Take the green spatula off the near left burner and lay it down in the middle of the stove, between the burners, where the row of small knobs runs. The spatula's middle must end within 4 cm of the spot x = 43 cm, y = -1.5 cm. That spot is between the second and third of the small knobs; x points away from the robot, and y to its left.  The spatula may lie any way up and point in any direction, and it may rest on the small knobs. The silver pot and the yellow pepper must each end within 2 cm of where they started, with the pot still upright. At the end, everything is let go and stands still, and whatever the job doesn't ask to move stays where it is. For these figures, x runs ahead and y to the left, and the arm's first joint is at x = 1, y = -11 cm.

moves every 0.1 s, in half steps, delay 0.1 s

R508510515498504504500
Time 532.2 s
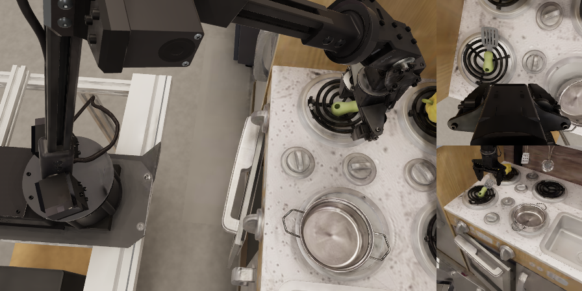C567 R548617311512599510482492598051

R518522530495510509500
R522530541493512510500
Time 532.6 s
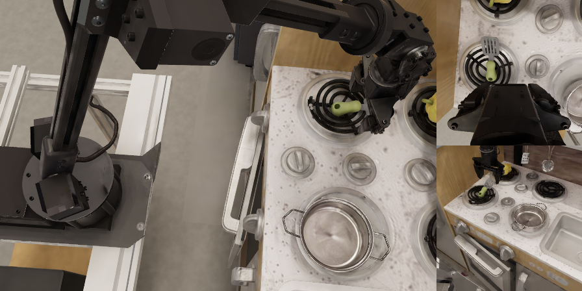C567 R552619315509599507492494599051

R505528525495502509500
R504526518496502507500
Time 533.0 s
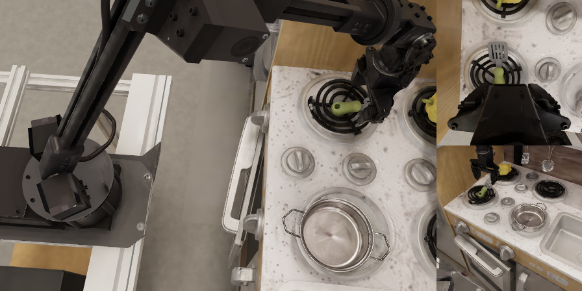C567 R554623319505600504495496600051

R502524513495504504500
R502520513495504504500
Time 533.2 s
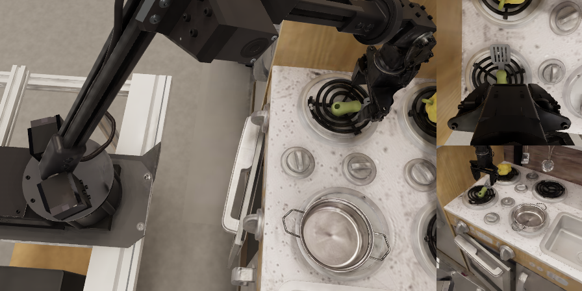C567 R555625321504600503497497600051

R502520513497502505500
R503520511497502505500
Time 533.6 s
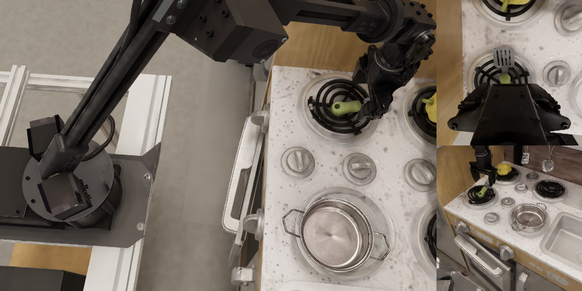C567 R556627323502600502499498600051

R498512504
R499508502
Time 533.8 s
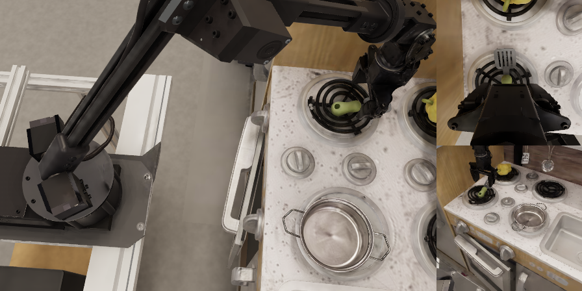C567 R556628323501600501500499600051

R498508499
R498506499
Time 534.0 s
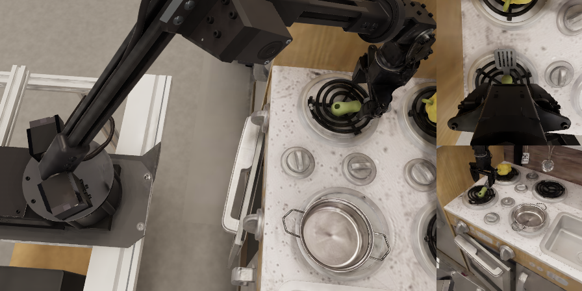C567 R556628323501600501499499600051

R500506500
R500508500
R498506499
R498506499
R498506499
R498506499
R498506499
R498506499
R498506499
R500506500
R499504502
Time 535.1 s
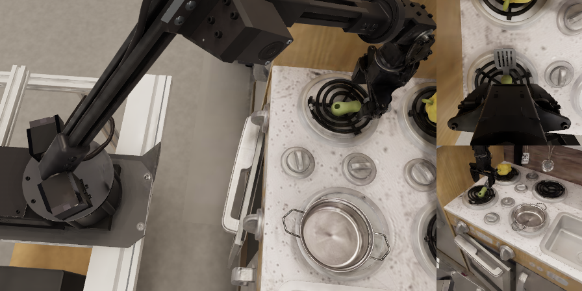C567 R556628323501600501499499600051

hold
hold
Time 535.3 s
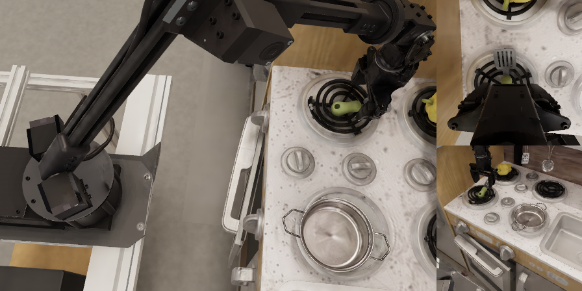C567 R556629323500600501499499600051

R500506500
R500512500
R499518502
R501518503
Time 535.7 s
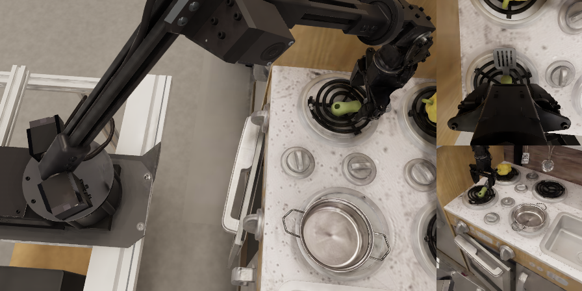C567 R555630323500600500499500600051

R499518502
R501512503
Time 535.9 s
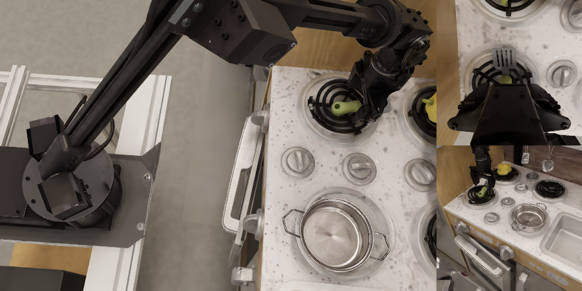C567 R555631323499600500499500600051

R501512503
R501516503
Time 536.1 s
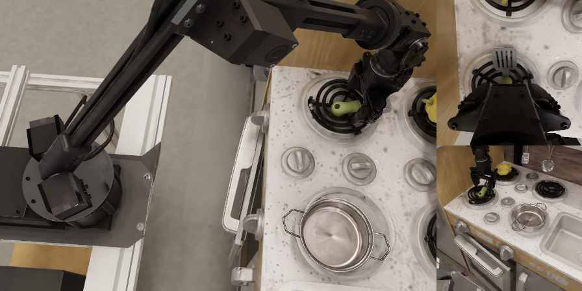C567 R555632323499600500499500600051

R501518503
R500518500
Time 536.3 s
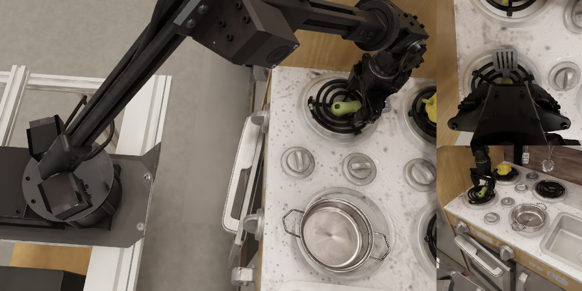C567 R555633323499600500499500600051

R500518500
R502512501
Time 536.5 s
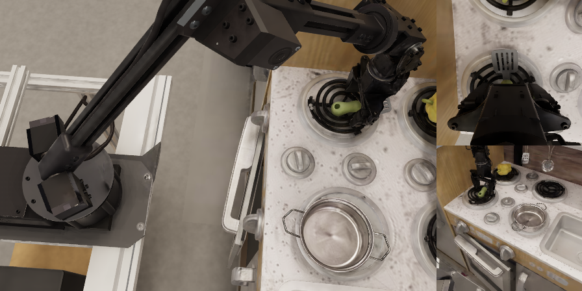C567 R555635324499600500499500600051

R500514500
R498516499
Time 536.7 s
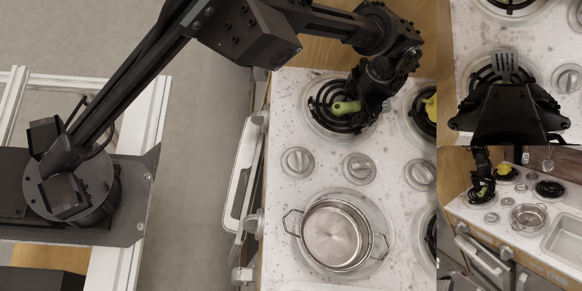C567 R555636324499600500499500600051

R496514498
R496514498
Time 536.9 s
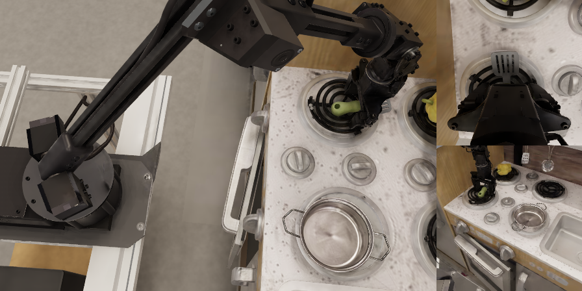C567 R556637324500600501499499600051

R495516497
R493518496
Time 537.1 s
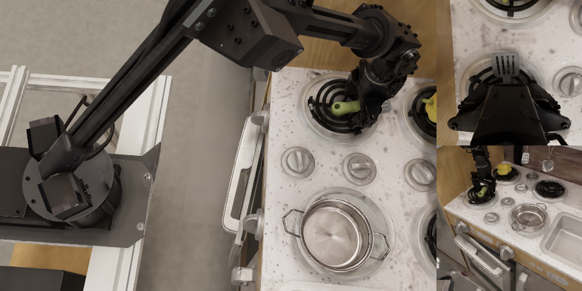C567 R556637324501600501499499600051

R500500500
hold
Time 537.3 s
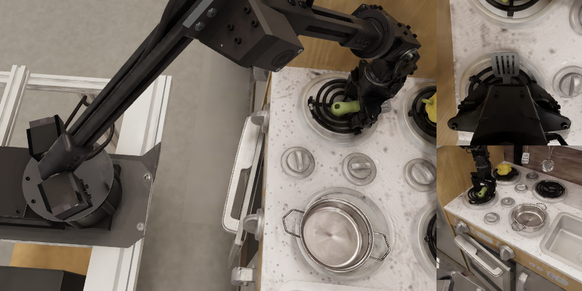C567 R556637324501600501499499600051

R498504499
R498506499
R498502499500500500460
R498498499500500500460
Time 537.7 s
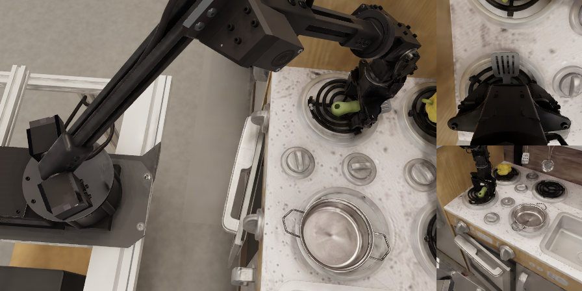C567 R556637324501600501499499600044

R498500499500500500464
R500500500500500500482
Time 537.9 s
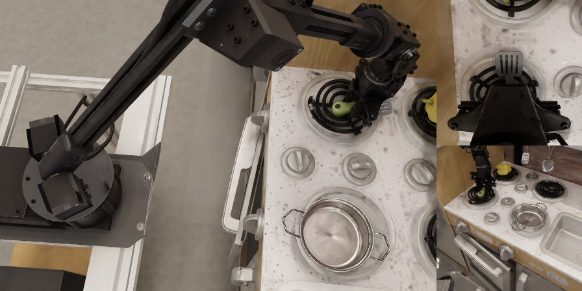C567 R556637324501600501500499600019

R502484488499490502483
R504468480498478504483
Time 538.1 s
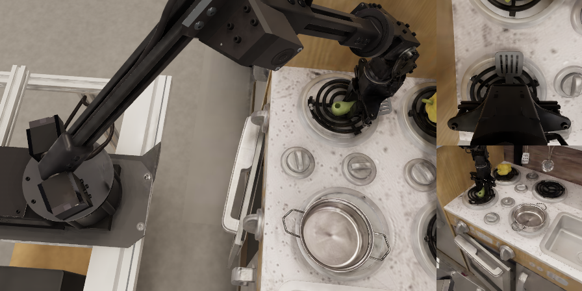C567 R556637324501600501498499600018

R510468469495470504490
R512474464496466503490
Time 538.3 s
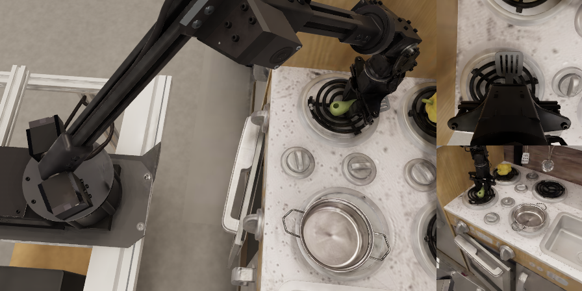C567 R554635324498600499487501599018

R521478457499466502490
R522478453498468504490
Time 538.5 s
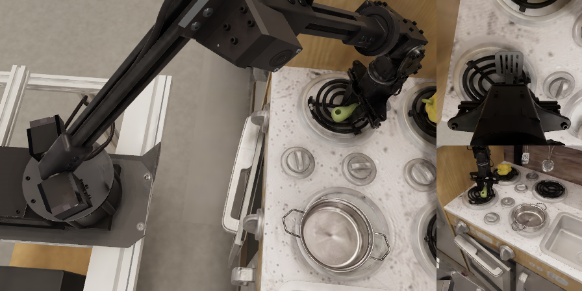C567 R555634321496600497473502596018

R522482450496468503490
R522488450496468503490
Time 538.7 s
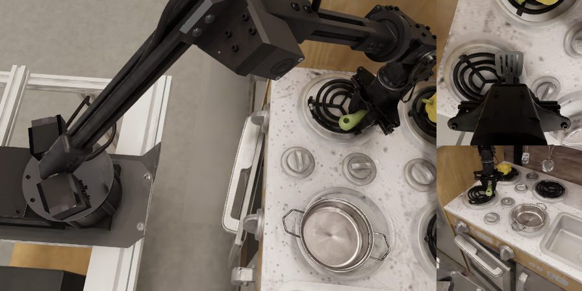C567 R556632317494600495460502592018

R521490452496468503490
R522490450496468503490
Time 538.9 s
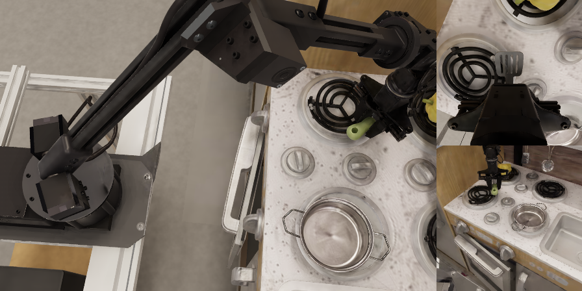C567 R558631313494600493448503585018

R518494448498466504490
R519496451498466504490
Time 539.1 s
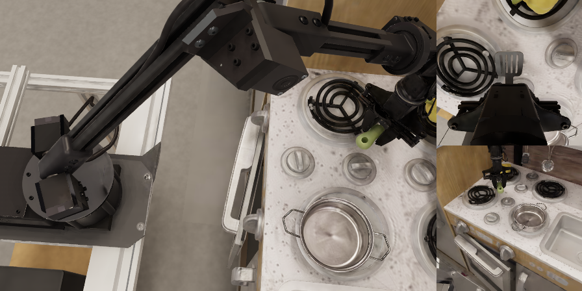C567 R560630309495600492436503577018

R517500450495468504490
R518502448495468504490
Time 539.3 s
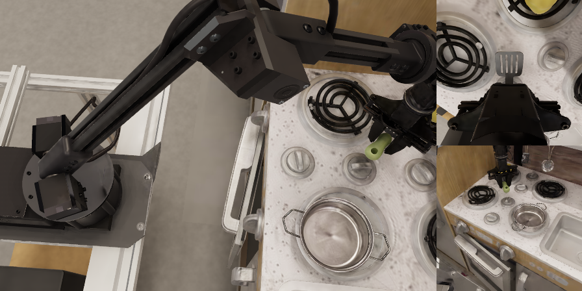C567 R562629305495599490426503567018

R515508449497468505490
R516512452497468505490
